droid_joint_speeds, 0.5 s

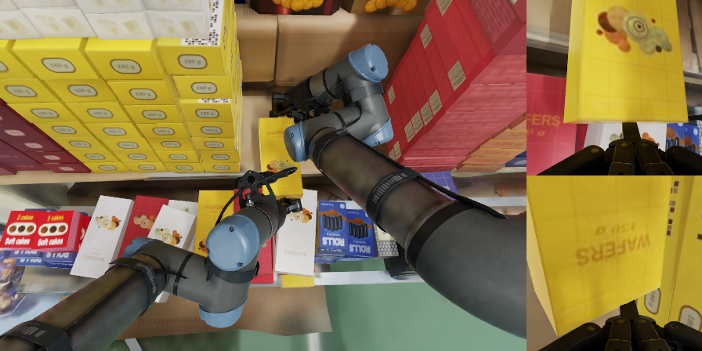R joints -71 -131 -85 -29 119 -153, 743 -49 84, 18 58 -79, -2 81 59, 1. L joints -110 -112 -128 5 80 -31, 492 -63 64, 47 -35 -81, 2 -91 41, 0. Camera 274 2 751, 39 -2 -92, -3 -100 1

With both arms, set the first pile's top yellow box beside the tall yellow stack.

[0.01, -0.10, 0.19, -0.07, -0.01, 0.03, 1.00, 0.11, -0.04, 0.07, -0.07, -0.07, 0.11, 1.00]
